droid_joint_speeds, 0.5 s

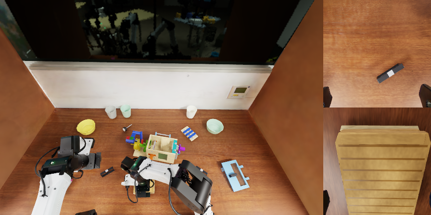R joints 58 109 70 -53 1 -34, 175 31 39, -1 -3 -100, 100 3 -1, 93. L joints 10 58 56 -58 5 9, 246 283 199, 48 0 -87, 2 -100 0, 84. Camera -57 -32 886, 69 -3 -73, -1 -100 3

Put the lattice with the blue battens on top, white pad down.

[-0.26, -0.29, 0.31, -0.45, 0.01, 0.07, 0.00, 0.00, 0.00, 0.00, 0.00, 0.00, 0.00, 0.10]
